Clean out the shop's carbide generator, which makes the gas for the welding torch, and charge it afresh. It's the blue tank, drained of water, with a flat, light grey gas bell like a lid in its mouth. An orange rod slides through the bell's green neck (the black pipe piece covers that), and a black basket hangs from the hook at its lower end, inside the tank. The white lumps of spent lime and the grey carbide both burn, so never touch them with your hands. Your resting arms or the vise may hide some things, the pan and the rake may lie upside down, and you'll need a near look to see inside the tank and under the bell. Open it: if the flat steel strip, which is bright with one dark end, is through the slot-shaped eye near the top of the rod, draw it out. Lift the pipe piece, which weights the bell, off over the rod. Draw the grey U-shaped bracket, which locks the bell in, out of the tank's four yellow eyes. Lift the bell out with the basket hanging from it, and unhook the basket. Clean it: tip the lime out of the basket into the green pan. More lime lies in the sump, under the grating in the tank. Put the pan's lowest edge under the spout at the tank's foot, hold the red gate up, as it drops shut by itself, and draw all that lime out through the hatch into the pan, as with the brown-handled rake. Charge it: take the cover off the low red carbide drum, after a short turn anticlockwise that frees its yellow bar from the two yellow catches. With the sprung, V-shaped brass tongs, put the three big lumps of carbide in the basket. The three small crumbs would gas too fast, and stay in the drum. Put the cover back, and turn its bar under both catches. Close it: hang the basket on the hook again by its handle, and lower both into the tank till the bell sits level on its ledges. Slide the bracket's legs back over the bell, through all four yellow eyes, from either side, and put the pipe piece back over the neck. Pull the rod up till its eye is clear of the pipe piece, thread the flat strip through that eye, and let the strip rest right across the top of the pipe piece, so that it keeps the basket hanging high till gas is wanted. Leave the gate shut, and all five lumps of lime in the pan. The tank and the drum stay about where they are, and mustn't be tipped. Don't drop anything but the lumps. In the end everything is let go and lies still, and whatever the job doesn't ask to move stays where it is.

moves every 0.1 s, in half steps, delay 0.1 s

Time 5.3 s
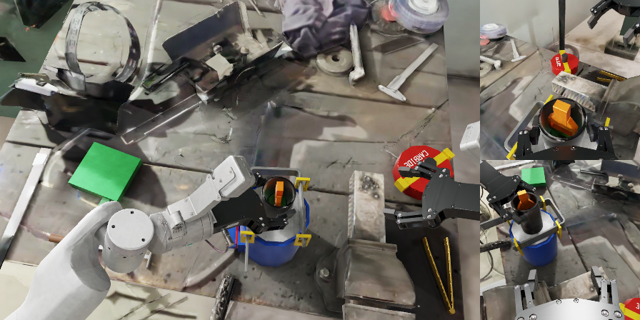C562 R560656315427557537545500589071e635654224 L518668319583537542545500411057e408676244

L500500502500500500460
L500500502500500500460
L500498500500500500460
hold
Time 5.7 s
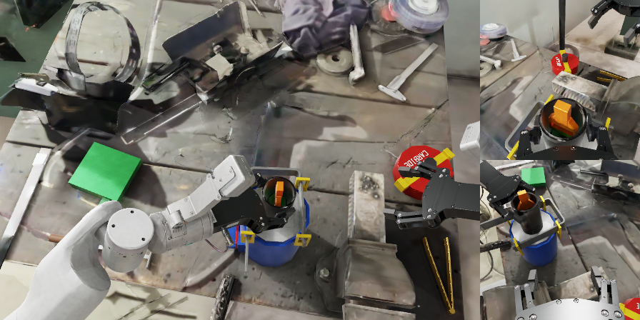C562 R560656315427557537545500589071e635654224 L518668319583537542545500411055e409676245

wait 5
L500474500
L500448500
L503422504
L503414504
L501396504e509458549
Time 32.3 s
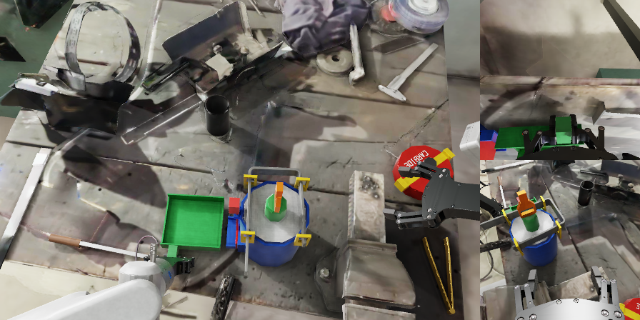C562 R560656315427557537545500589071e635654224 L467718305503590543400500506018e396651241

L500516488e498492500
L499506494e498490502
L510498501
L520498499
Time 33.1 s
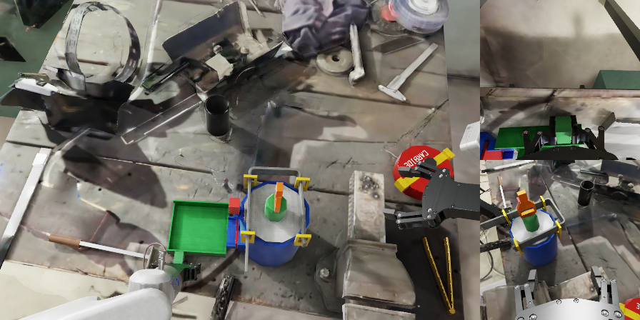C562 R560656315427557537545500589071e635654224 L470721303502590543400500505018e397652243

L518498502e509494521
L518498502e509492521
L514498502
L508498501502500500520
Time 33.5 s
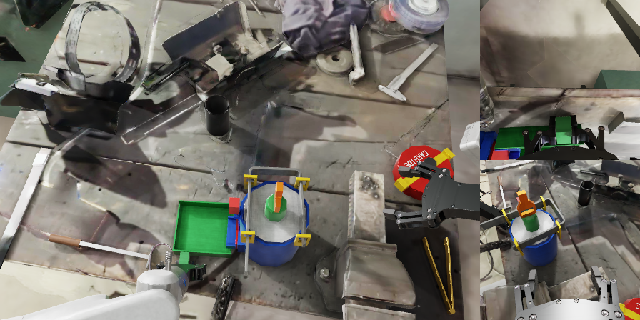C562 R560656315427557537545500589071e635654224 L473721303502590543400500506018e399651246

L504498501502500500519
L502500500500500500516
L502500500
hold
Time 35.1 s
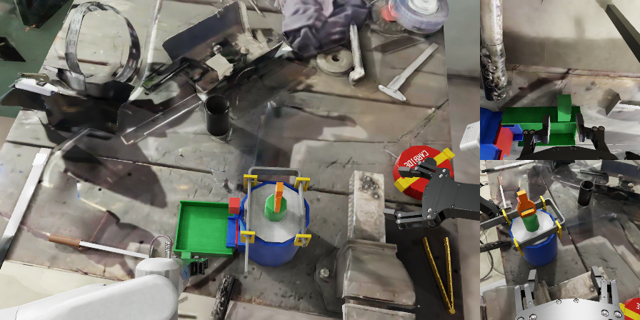C562 R560656315427557537545500589071e635654224 L474711303503592539400503500035e400647249

L502436542488470485500
L502442542488470485500
L503446540486472486500
L505448538486470486500
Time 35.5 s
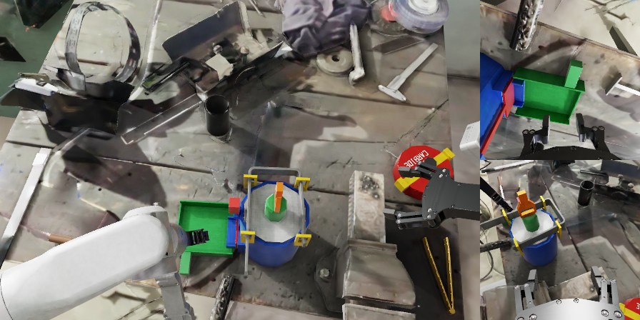C562 R560656315427557537545500589071e635654224 L475699310506596529403513480035e402636254

L507452537486470486500
L511454537486472484500
L513458537484472484495
L515462534484470486495e527456519
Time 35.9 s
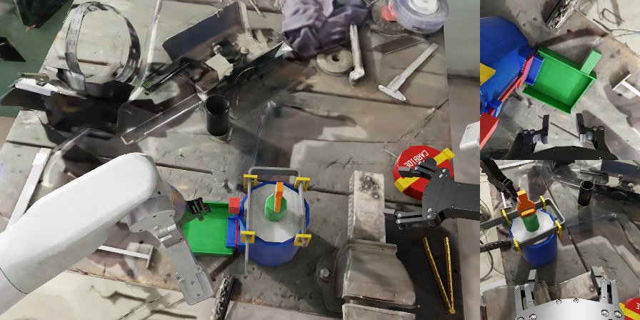C562 R560656315427557537545500589071e635654224 L478690316513597519412520458035e406628258

L517464534484470486500
L517464536484470486500
L521470534484472486500
L523470533484472486500
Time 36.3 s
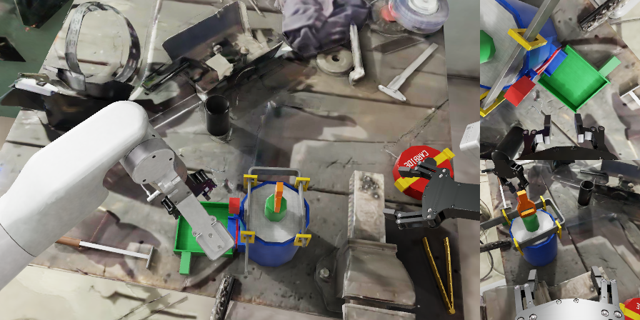C562 R560656315427557537545500589071e635654224 L482683323521597509425522437031e412622262

L525472533484470486500
L525474535484470486500
L526476531484472484500
L528476530484472484500
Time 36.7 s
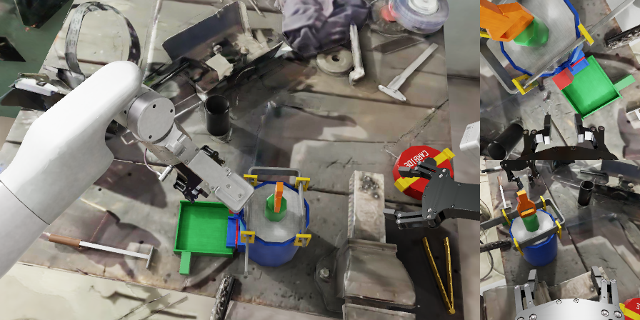C562 R560656315427557537545500589071e635654224 L488677329531595502443521421031e418617266

L532480528482470486500e535480518
L534484528482470486500e537480517
L538488525484472486500
L543492522484472486500
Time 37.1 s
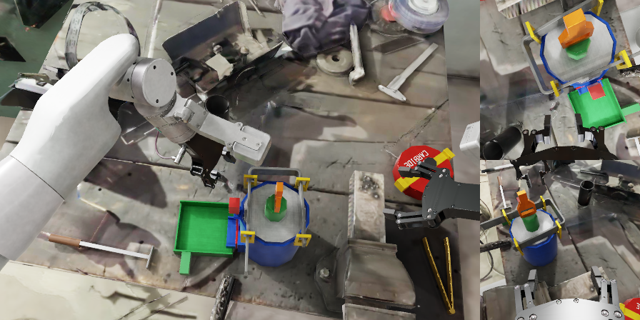C562 R560656315427557537545500589071e635654224 L495672334542591498463515408031e424615270

L550500513484474486500
L549504507486478488500
L539508503489482491500e517494508
L533508502491486493500e515490504
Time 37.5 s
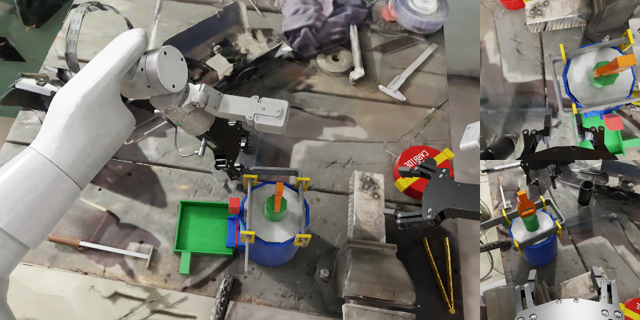C562 R560656315427557537545500589071e635654224 L505672336551586497482507402031e428616273

L521506503494490497500
L519504504496492497500
L516506502496492497500
L516504500496494497500
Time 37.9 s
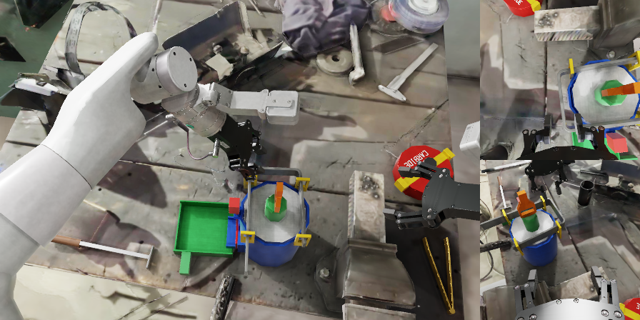C562 R560656315427557537545500589071e635654224 L510672337555584497489503401031e431615273

L516504500496494497500
L516504500496494497500
L514506500496494497500
L508504499e506492499
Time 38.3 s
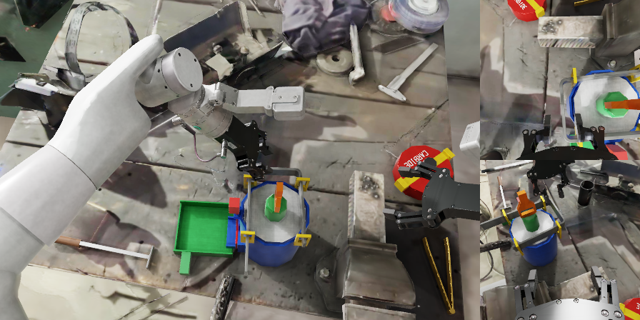C562 R560656315427557537545500589071e635654224 L513673337557582497494500400031e431616274

Le504490497
hold
hold
hold
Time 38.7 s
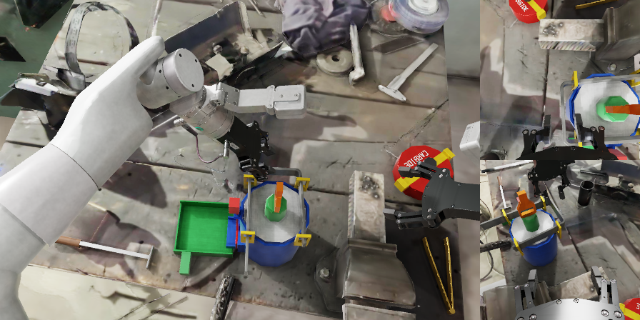C562 R560656315427557537545500589071e635654224 L514673337558582497495499400031e432615274

L506516499
L512526498
L514530496
L510524497
L508520497
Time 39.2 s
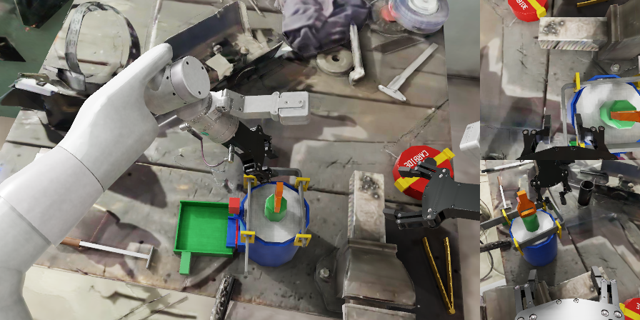C562 R560656315427557537545500589071e635654224 L516677337557582497495500400031e433616275

L506514497500502500500
L503512496
L502514498
L500518498
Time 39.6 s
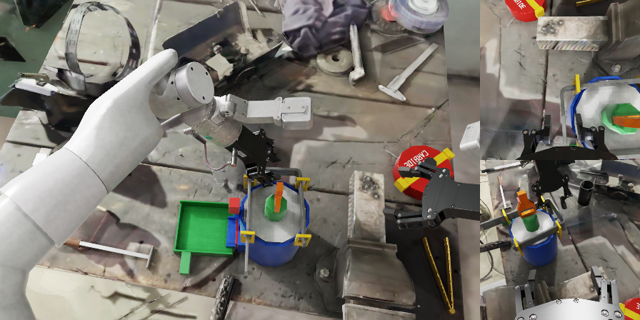C562 R560656315427557537545500589071e635654224 L517679337558582497494500400031e433617275

L498518500
L498512498
L498506500
L498504500500500500469
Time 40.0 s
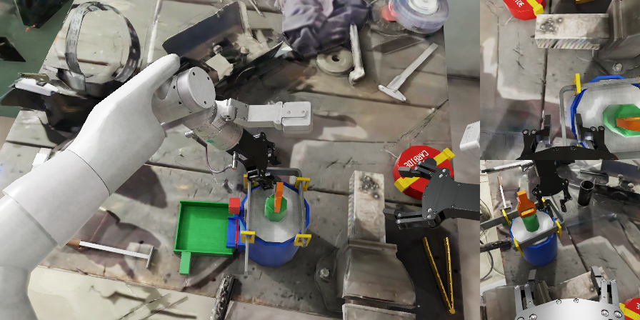C562 R560656315427557537545500589071e635654224 L517681337557582497494500400031e433618276

L496504501500500500469
L496504501500500500481
L496502501
L498502500e504492499
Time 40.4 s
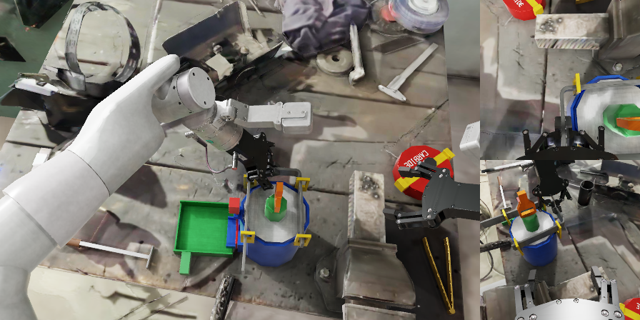C562 R560656315427557537545500589071e635654224 L517681337558582497494500400005e433618276

L498504500
L496504501
L496502501
L496504501
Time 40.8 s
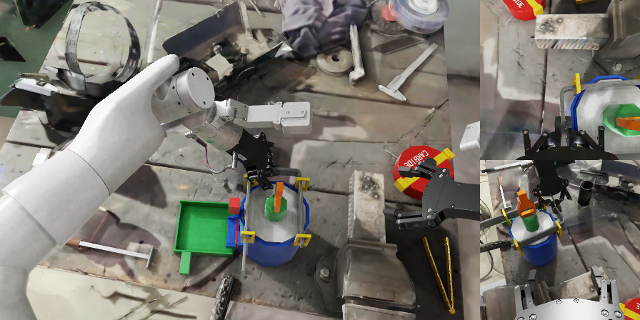C562 R560656315427557537545500589071e635654224 L517681337558582497494500400005e434617276

L498504500
L498504500
L496504501
L496504501
L498504500
L498504500
L496504501
L498502514
L498502529
L499502536
L499502538
L501502536
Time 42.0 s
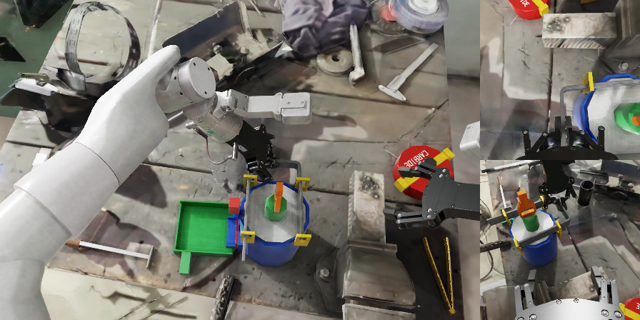C562 R560656315427557537545500589071e635654224 L517681342558582496493500400005e438618278

L501502536
L499502522
L499502508
L498502502498498500528
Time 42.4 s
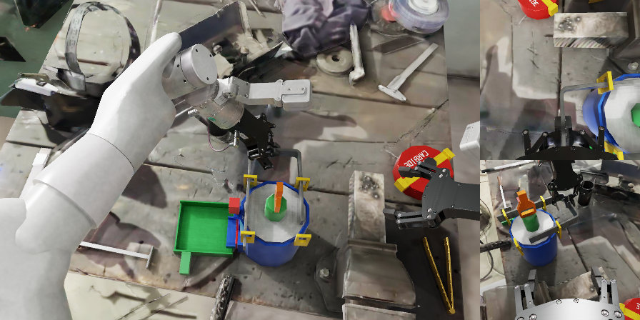C562 R560656315427557537545500589071e635654224 L518681347558582497494500400005e443620280

L498502502498498500528
L498502500500500500522
L500504498500500500506
hold
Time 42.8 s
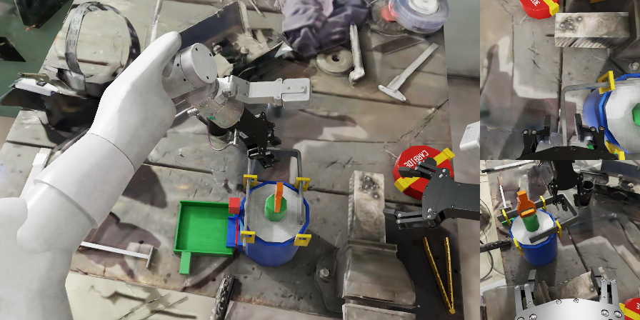C562 R560656315427557537545500589071e635654224 L518681347557582497494500400031e443620280

hold
L496502503
hold
hold
L494502499500486500500
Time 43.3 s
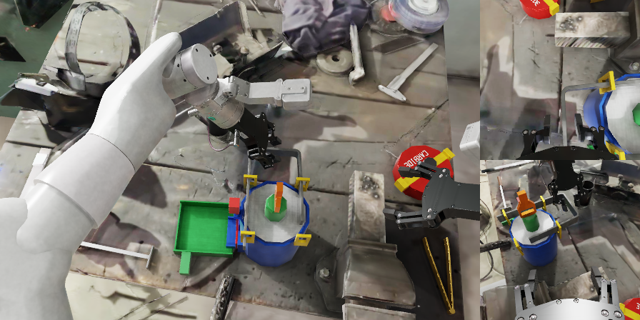C562 R560656315427557537545500589071e635654224 L518681347557582497494500400031e442620279

L488502500500470500500
L483496496500466500500
L485494496500466500500
L485494496500466498500
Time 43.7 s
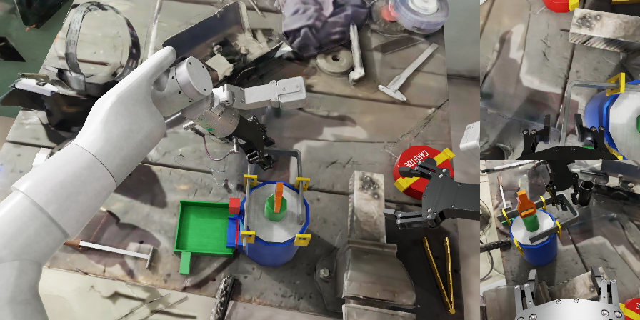C562 R560656315427557537545500589071e635654224 L515682348556582509515500401031e435619277

L485496496500466498500
L485496496500466500500
L487496496500466500500
L487496496500466500500
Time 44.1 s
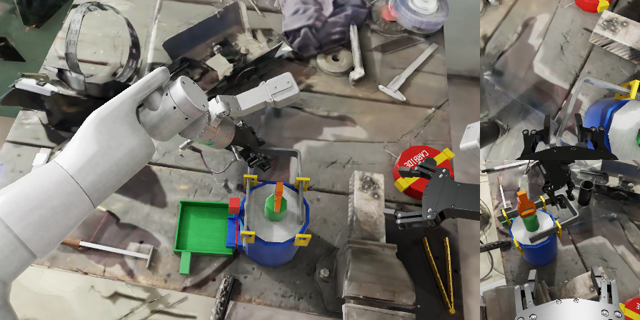C562 R560656315427557537545500589071e635654224 L512682348552582523541500409031e427619273

L487500494500468500500
L487502494500468498500
L485502496500466498500
L491502495498480500500
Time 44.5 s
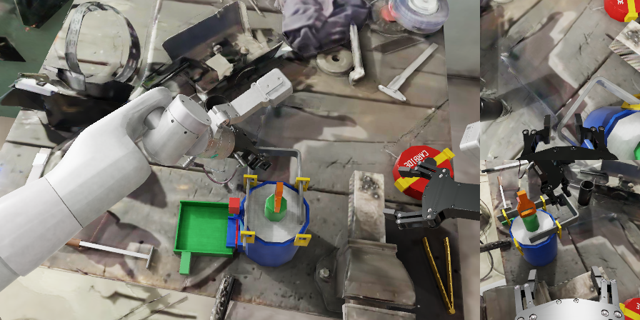C562 R560656315427557537545500589071e635654224 L509682348545582536563500422031e422622271

L499500496
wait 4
L500500498
L497500496
L497500496500500500469
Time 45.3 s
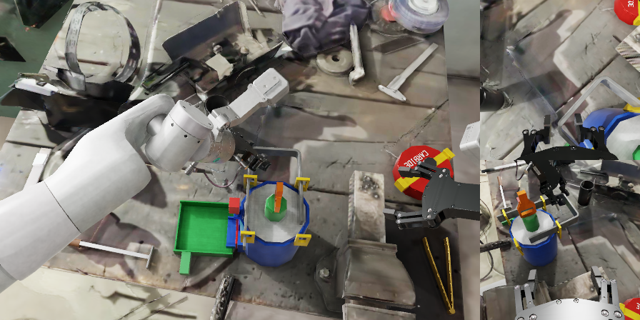C562 R560656315427557537545500589071e635654224 L508682347543582538567500425031e421623270

L498500498500500500469
L500500500500500500480
L500500500502500500483
L500500500502500500483
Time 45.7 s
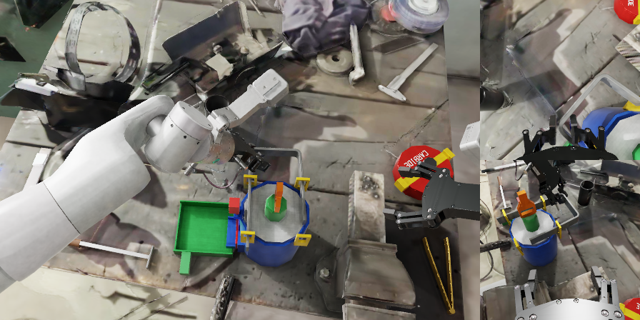C562 R560656315427557537545500589071e635654224 L508682347543582538567500426018e421623270

L500500500500500500484
hold
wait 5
L501496508
L504494518
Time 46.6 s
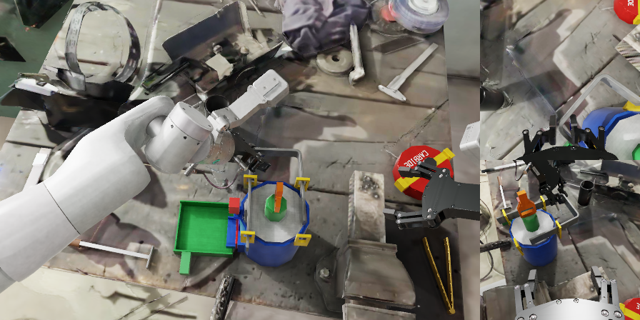C562 R560656315427557537545500589071e635654224 L508682347542582538567500425018e421623270

L506496531
L505496536
L503498534
L503498522
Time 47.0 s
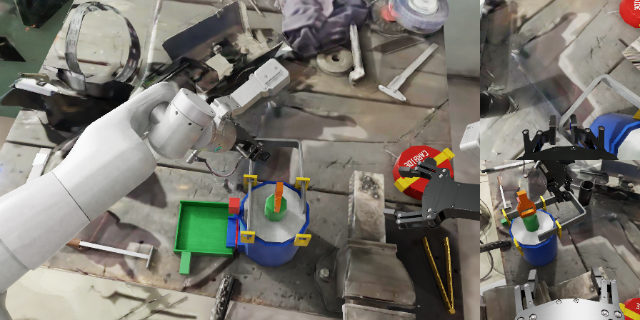C562 R560656315427557537545500589071e635654224 L508682353542582538567500425018e425622272

L504496518e515484504
L504496518e515482504
L501494520
L502496518
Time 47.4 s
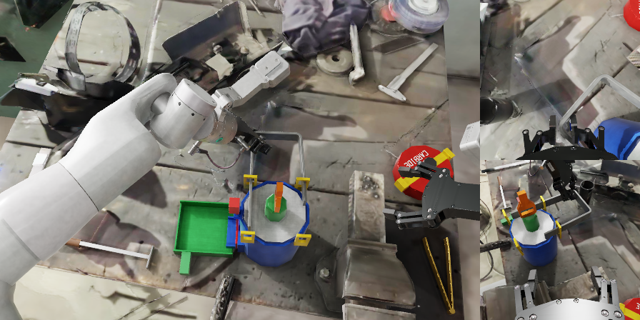C562 R560656315427557537545500589071e635654224 L509682356542582537567500425018e428620274

L502496516
L504496516
L504496516
L503496510
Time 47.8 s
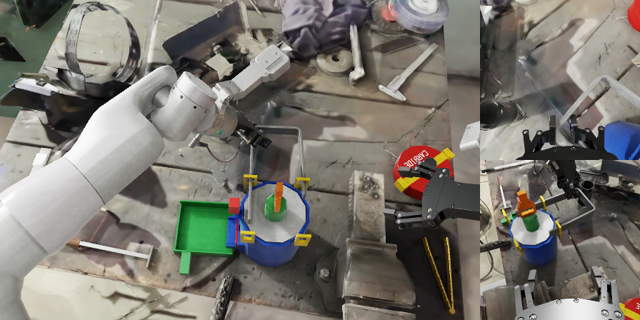C562 R560656315427557537545500589071e635654224 L509682359542582538567500426018e430620275

L502496502
L502496500
L502496500
L502496500
L502496500
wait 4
L502496512500504500490
L503494524
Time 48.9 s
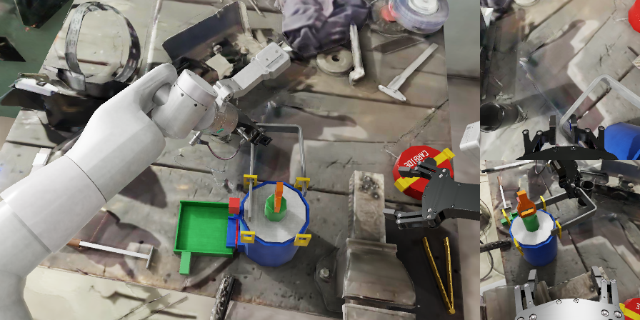C562 R560656315427557537545500589071e635654224 L509682360543582537566500425018e432620276

L502496548
L504498562500502500490
L503502570
L503506568
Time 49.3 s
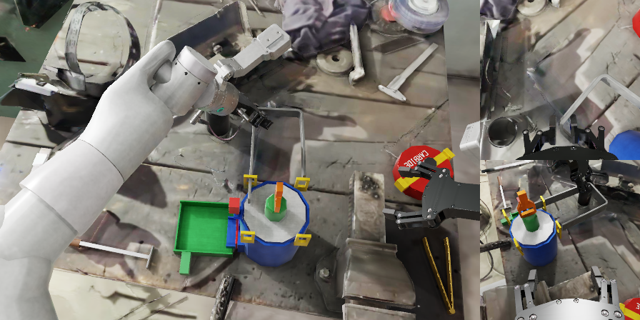C562 R560656315427557537545500589071e635654224 L510680370544582537564500423018e441621279

L503508568
L503508568
L502508542
L502508514
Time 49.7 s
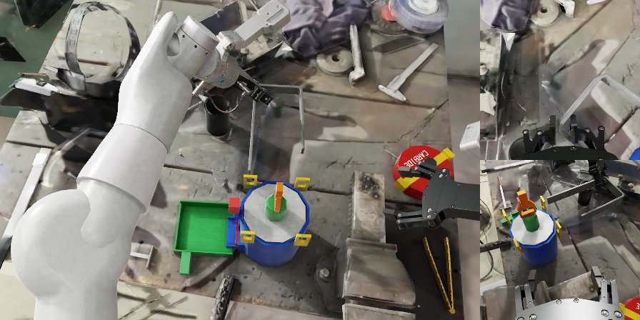C562 R560656315427557537545500589071e635654224 L511680383544582536564499423018e458625283

L467504496500494500490
L438500490500492500490
L422492488500490500490
L428492488500490500490
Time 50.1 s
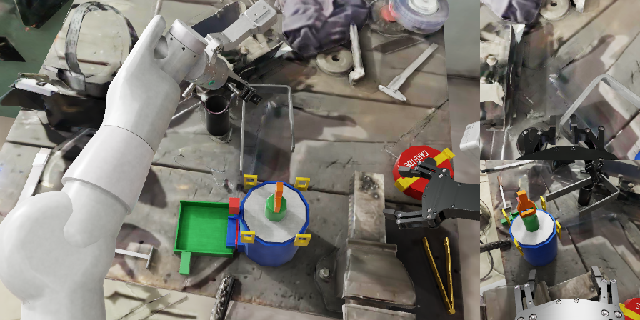C562 R560656315427557537545500589071e635654224 L503681383542582539568500426018e452624282

L431496485498490500490
L428496488500490500490
L429496485500490498490e432506477
L429500481500490498490e432508475
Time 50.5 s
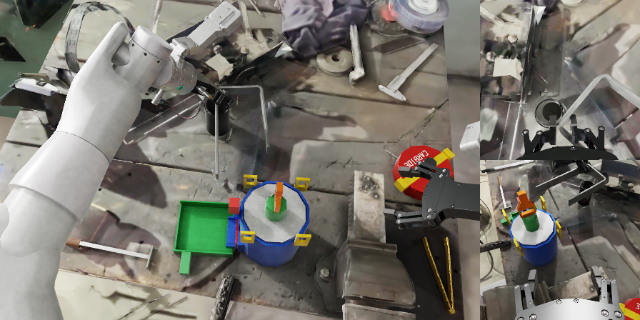C562 R560656315427557537545500589071e635654224 L488680380539582542573501431018e438622278

L433504481500490498490
L431508479498490500490
L429506479500488500490
L431508479500488500490
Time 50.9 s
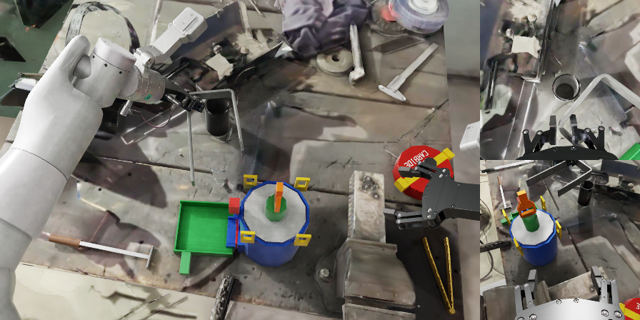C562 R560656315427557537545500589071e635654224 L474681377536582545578500437018e426623273

L432508475498488500490
L434508475498488500490
L434510475500488500490
L432512475500488500490
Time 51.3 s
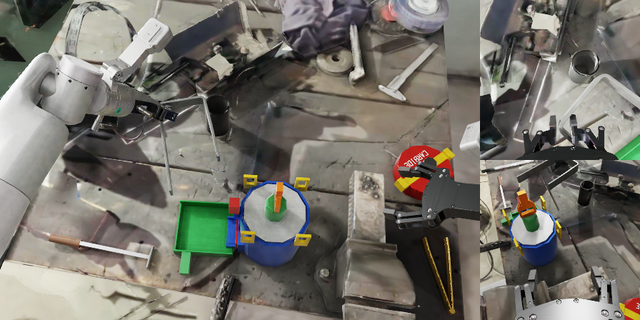C562 R560656315427557537545500589071e635654224 L460683372532582547583500444018e416624266

L432512475500488500490
L432510475500488500490
L434518475498488500490
L434524477498488500490
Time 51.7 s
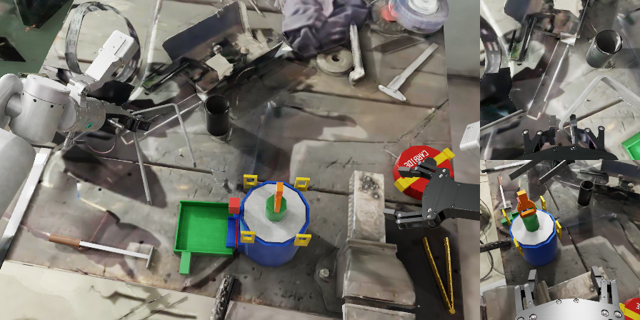C562 R560656315427557537545500589071e635654224 L446685367527582550587500451018e407626259

L437528478500488500490
L441540484500490500490
L446554485498490498490
L458550488498492500490
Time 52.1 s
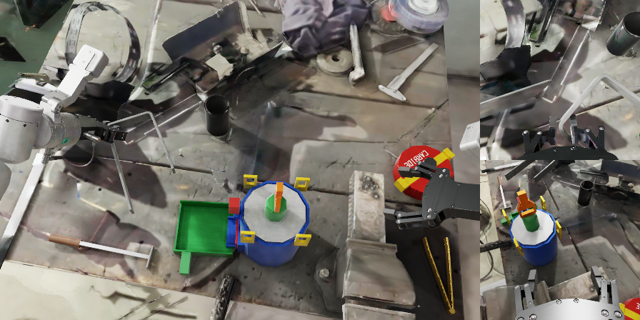C562 R560656315427557537545500589071e635654224 L434690364524582553591500458018e402628253

L462554491498494500490
L469562494498496500490
L471560494
L471558494498496500490
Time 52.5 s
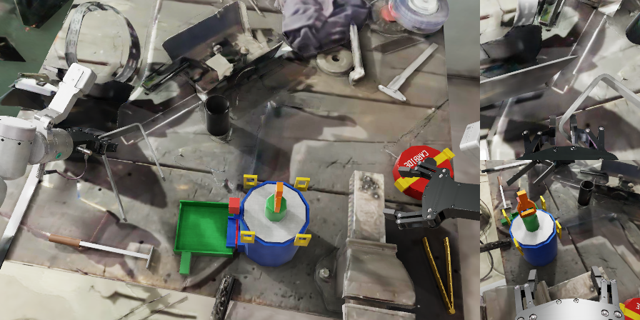C562 R560656315427557537545500589071e635654224 L427701363522582554593500462018e401632251

L473556498
L473556494496496501490
L483538496e500520502
L492532497e500520502
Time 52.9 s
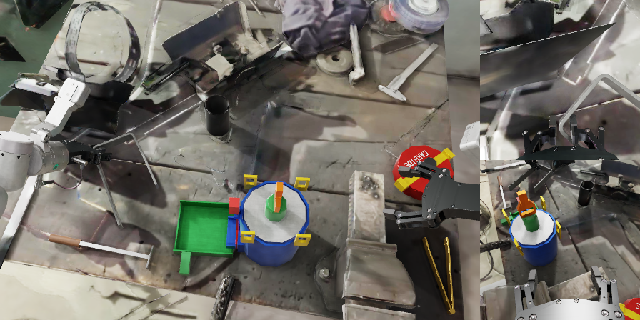C562 R560656315427557537545500589071e635654224 L422710363520582554593500464018e401634252

L494530499500498500490
L492530497
L496522497
L496518499
